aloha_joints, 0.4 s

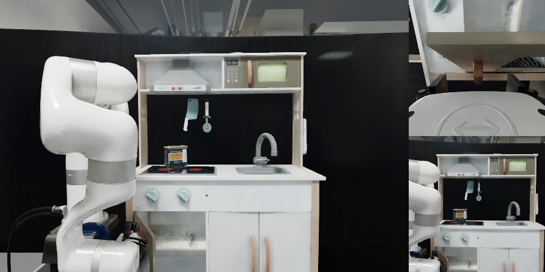R joints -54 62 -2 53 31 84 -96, 148 2 110, -6 100 1, 0 1 -100, 88. Camera 374 -762 450, -2 100 -4, 100 2 -1
[-0.950, 1.082, -0.033, 0.933, 0.548, 1.474, -1.668, 0.99]

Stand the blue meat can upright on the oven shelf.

[-0.961, 1.065, -0.051, 0.964, 0.526, 1.512, -1.657, 0.99]
